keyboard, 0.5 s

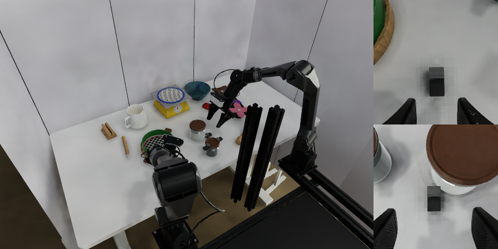R 123 766 903, -47 82 -33, -58 0 82, 59. L -43 788 668, 21 82 53, 93 0 -38, 31. Camera 848, 0 66 75, 100 0 0

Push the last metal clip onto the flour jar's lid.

R> d3 f12 w2 q1 x16
